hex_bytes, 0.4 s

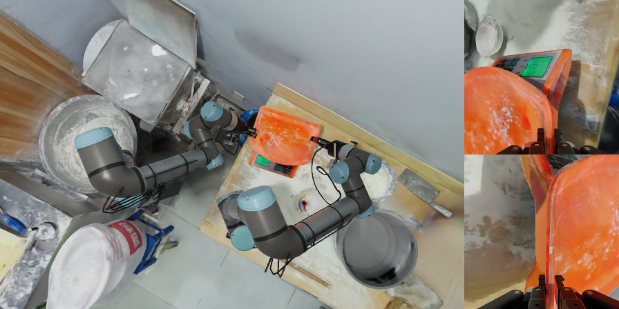R 383 1272 177, -48 77 42, -76 -61 24, 13. L 98 1270 198, 59 79 -18, -75 62 23, 13. Camera 1458, 0 100 8, 100 0 0

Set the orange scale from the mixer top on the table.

813760805800800800FFD8117E289E801803806FED
